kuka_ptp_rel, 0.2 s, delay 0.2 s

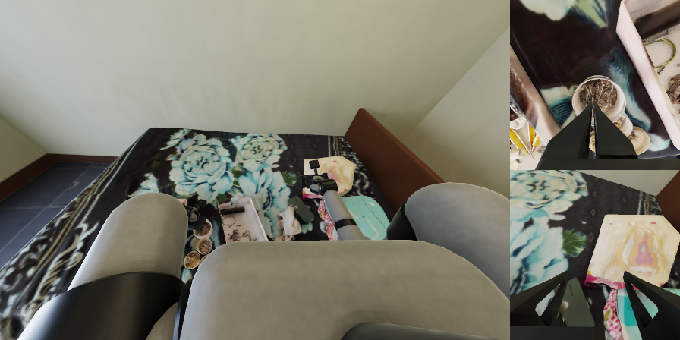R joints 6 15 0 -98 1 40 1, 584 -284 200, 73 -14 -67, 0 -98 21, 89. L joints 15 39 -4 -98 11 56 -19, 379 333 65, 21 -5 -98, -26 -97 -1, 3. Torso joints 684. Base. Camera 67 59 824, 68 -2 -73, -1 -100 2

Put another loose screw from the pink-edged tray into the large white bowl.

L: PTP_REL {A1 -0.93, A2 -1.39, A3 -0.46, A4 3.19, A5 -1.19, A6 -2.02, A7 -0.31}
L: GRIP(1.0)
